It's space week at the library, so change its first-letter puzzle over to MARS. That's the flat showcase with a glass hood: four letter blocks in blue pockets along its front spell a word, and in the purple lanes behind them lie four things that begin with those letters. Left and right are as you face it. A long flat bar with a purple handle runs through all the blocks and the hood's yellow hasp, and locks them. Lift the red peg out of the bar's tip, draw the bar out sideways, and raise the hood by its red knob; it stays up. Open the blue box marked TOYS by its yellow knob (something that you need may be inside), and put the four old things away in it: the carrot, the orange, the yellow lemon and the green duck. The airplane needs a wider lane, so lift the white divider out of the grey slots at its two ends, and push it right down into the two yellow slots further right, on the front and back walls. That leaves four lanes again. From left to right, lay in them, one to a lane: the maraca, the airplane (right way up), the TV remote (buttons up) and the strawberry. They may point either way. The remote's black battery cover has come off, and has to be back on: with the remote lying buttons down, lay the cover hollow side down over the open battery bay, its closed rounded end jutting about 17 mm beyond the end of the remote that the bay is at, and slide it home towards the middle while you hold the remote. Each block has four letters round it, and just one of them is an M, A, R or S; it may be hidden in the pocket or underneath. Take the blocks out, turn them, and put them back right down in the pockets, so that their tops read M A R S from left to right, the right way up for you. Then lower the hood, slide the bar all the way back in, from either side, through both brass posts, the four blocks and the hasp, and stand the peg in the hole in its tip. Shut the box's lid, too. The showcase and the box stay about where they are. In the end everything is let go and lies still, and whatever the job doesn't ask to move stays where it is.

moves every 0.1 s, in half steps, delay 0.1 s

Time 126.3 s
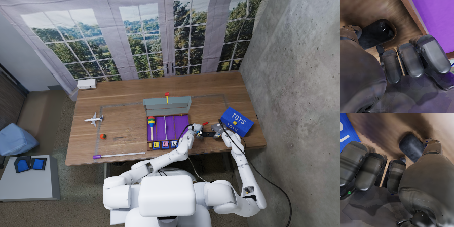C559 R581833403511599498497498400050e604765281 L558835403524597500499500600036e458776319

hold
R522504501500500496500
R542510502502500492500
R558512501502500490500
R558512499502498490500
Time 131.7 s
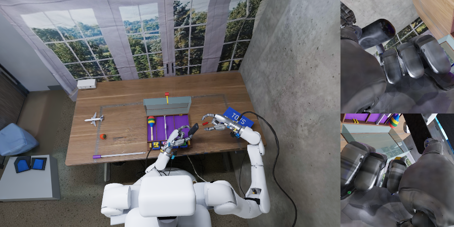C559 R548768388416553486518502402053e606762278 L531786384598498519481500598036e430788276

R460510488 L486478499503496484490
R484504491 L496488502502496496490
L498490504
L498488506
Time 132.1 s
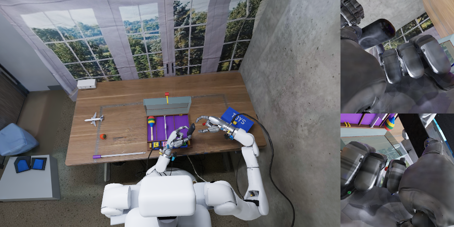C559 R543769386416552485519502402053e605764276 L529785383598493521479501598036e431788275

L496484506e496500510
L496486506
L500490504
L500494502
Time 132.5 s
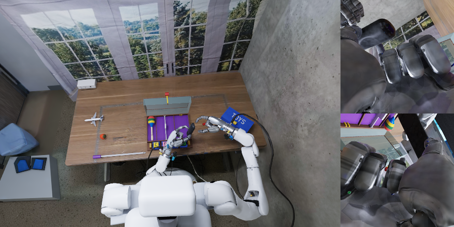C559 R543770386416552485519502402053e605764275 L529784383597492522478500598036e431788275

L498496504
L498496502
hold
hold
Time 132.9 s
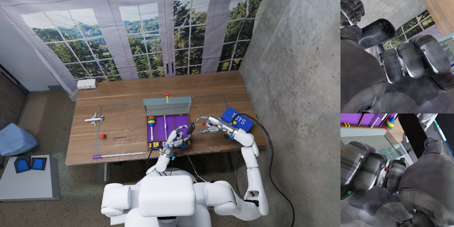C559 R543770386416552485519502402053e605764275 L529783383597492522478500598036e431788276

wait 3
R484508497
R468518493500496500500
R456526488
R454526490502496500500
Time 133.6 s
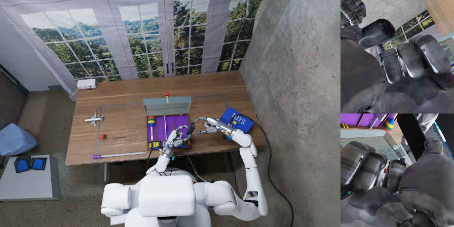C559 R538773385417553484520502402053e604765275 L529783383597492522478500598036e431788276

R460520490
R466516490
R480510495498500500460
R492504498498500500460
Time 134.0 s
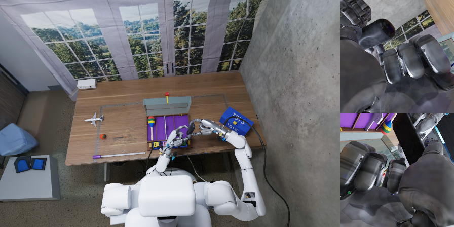C559 R532775384417553484521503402046e602766274 L529783383597492522478500598036e431788276

R498502498500500500464
R498502498500498500464
R498502498500498500464
L502500500500502500521
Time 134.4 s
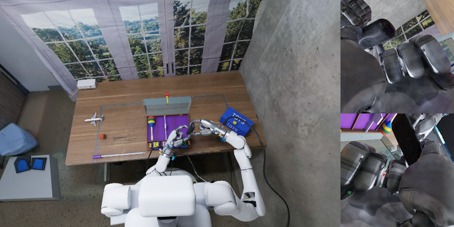C559 R532776384417553484521503402039e602767274 L529783383597492522478500598036e431788276

L502500500500502500521
L500500500500500500516
hold
hold
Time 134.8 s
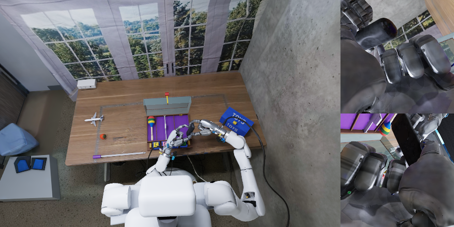C559 R532776384417553483522503402039e602767274 L529783383597492521479500598051e430788276

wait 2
L480502495
L460504492
L448506490
L448504490
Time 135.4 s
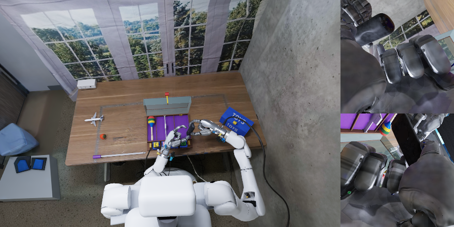C559 R532776384417553483522503402039e602767274 L524783382597492521478500598051e428788274

L470502495
L490500500
L498498498
hold
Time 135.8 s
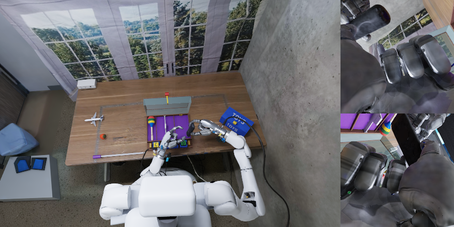C559 R532776384417553483522503402039e602767275 L519784381597492522478500598051e423786272

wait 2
R498508508508494494490 L476502499498500508500
R493518514517488487490 L454504498495498516500
R487530523527482479490 L414504496493496528500
R483536527533476473490 L390502491490496538500
R482538533537472472490 L366500492488494545500
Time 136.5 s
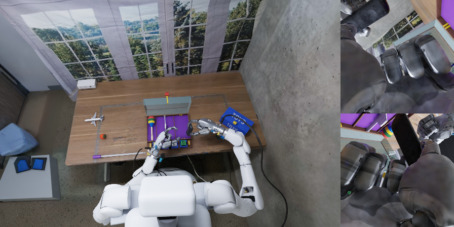C559 R530781386426565484533514406039e601767283 L507786381597508523477502597051e411781267

R482536537541472472490 L360496490488494547500
R480536539541472472490 L356496487488494549500
R476534539541472472490 L358498488488494551500
R476532539541472472490 L358500488488496551500
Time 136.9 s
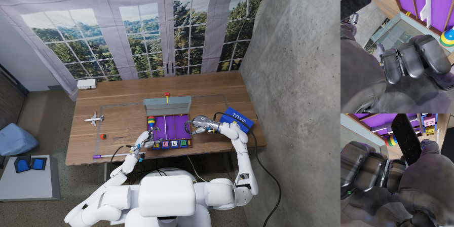C559 R527792391445583491556528422039e598767300 L479787379588542524472504596051e388761258

R476528539541470474490 L356502489488496551500
R474528539541470474490 L354504491488494553500
R472526539541472474490e473488561 L352504491486494553500
R472522539541472476490e504470544 L360500494488494547500
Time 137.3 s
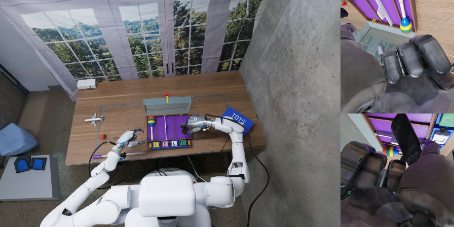C559 R524802398466594508577532445039e591766314 L451789376566573519469503595051e377739251

R477526531541470472490 L368498496490492544500
R479532527541468470490 L400498497492494534500
R471530527541468472490 L428496499495496524500
R465530524541468472490e523470515 L464498500497498512500
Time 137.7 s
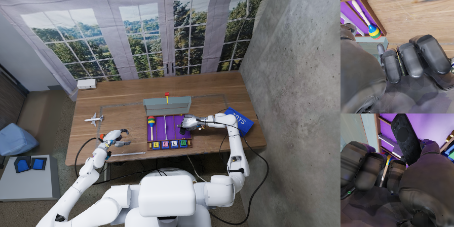C559 R521810405483594530592526471039e592762321 L429790375543589515465501594051e376732246

R467536523541468472490e533462514 L486498501
R481546519538470468490
R479546517535470470490
R475530515531476477490
